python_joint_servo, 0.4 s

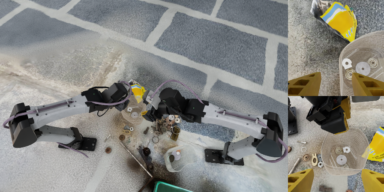R joints 68 91 72 -19 -4 -2, 162 38 214, 22 76 -61, 95 -30 -3, 61. L joints -54 74 53 -38 -16 -20, 227 171 151, 53 -24 -81, -47 -88 -5, 38. Camera -135 34 888, 47 3 -88, 9 -100 2
right.servo_j([1.190, 1.592, 1.252, -0.325, -0.072, -0.030])
right.gripper.move(0.061)
left.servo_j([-0.934, 1.284, 0.933, -0.669, -0.280, -0.353])
left.gripper.move(0.038)

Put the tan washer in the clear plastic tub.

right.servo_j([1.187, 1.564, 1.248, -0.323, -0.063, -0.033])
right.gripper.move(0.062)
left.servo_j([-0.935, 1.253, 1.038, -0.725, -0.268, -0.352])
left.gripper.move(0.043)
